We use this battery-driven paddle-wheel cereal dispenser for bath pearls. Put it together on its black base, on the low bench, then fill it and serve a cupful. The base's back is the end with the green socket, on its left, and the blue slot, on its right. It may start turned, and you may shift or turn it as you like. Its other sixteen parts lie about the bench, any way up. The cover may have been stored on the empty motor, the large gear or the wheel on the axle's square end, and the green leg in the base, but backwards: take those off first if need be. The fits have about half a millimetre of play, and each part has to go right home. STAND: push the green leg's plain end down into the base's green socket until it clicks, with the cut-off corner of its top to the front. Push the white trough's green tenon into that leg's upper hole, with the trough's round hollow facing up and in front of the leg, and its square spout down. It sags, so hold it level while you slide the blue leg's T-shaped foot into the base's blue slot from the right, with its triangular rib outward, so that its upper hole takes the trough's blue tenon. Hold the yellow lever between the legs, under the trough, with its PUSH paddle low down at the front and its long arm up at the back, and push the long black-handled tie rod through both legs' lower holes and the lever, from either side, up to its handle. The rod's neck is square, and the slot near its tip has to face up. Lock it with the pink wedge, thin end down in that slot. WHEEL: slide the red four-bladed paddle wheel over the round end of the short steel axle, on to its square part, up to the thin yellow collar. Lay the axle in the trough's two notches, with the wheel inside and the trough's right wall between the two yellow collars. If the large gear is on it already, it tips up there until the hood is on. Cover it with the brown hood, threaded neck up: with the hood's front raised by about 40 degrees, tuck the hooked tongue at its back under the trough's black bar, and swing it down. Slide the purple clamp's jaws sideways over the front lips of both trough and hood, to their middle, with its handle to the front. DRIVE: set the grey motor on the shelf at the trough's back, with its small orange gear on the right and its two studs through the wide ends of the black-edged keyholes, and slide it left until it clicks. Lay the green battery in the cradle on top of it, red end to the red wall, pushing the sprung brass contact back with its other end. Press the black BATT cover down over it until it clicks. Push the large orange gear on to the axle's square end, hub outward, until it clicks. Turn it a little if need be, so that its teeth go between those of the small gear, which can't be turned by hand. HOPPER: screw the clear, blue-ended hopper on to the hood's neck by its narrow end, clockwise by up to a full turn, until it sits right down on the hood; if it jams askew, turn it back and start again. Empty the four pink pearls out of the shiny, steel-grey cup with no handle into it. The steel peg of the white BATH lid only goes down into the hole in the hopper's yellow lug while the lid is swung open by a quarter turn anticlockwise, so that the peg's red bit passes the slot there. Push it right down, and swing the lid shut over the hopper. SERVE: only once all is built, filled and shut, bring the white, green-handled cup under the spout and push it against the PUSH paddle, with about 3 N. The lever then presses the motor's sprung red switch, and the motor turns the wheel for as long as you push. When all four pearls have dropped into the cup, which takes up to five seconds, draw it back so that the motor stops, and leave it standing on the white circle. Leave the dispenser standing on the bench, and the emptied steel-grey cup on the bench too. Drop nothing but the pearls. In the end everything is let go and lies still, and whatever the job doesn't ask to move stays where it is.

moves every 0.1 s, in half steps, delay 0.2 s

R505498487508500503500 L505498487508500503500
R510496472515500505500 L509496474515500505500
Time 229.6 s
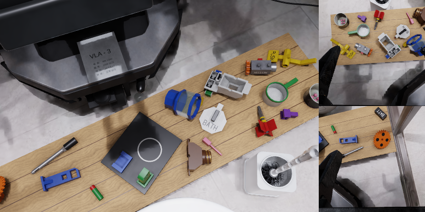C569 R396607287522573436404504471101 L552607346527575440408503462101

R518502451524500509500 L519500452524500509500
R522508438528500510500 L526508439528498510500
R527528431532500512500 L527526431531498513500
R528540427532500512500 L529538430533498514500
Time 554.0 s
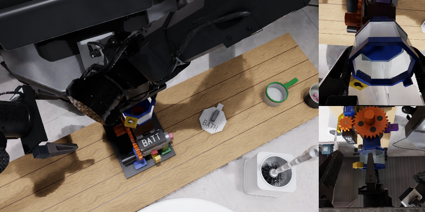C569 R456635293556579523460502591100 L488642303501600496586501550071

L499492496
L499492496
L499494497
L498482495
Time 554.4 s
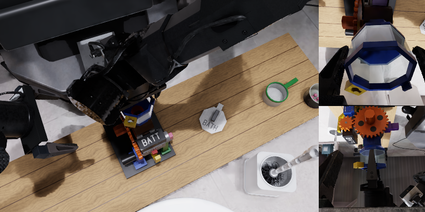C569 R456635293556579523460502591100 L488643303502600497587500550080

L495470496
L495446496
L496432499
L496452499
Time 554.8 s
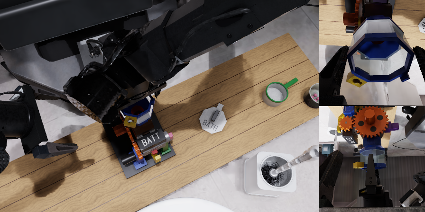C569 R456635293556579523460502591100 L488639303502600497586499551080

L497480497
hold
hold
hold
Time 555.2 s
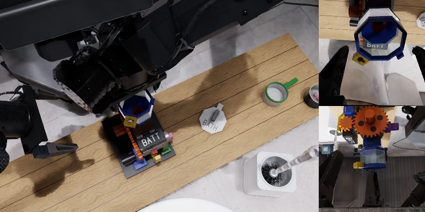C569 R456635293556579523460502591100 L488632303501600496586501551080

L504474501500498500500
L508446501500494500500
L547470498508472507500
L585512494515448512500
L621542495519436507500
L621546501517438506500
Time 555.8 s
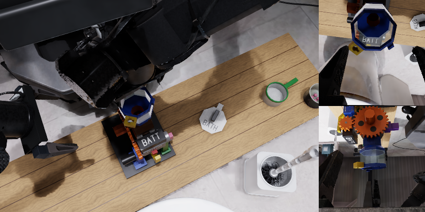C569 R456635293556579523460502591100 L492627303498600501579501561080

L619546505515438505500
L619546505513436505500
L619548507511436504500
L620548509509434505500
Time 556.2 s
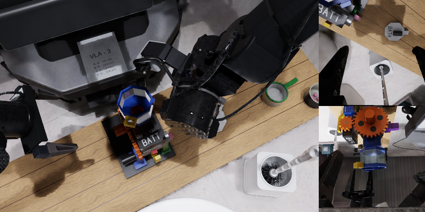C569 R456635293556579523460502591100 L514636303489599511547496588080

L620548515507434505500
L622550521506436502500
L621550524503436503500
L620552528501434503500
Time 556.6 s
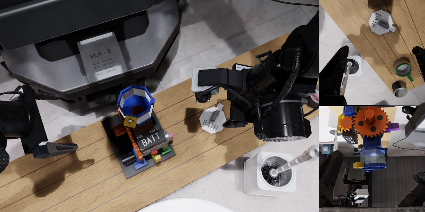C569 R456635293556579523460502591100 L535645305478597509505492600080

L617554536501436504500
L615556541499438504500
L615556548497438503500
L611556551494440504500
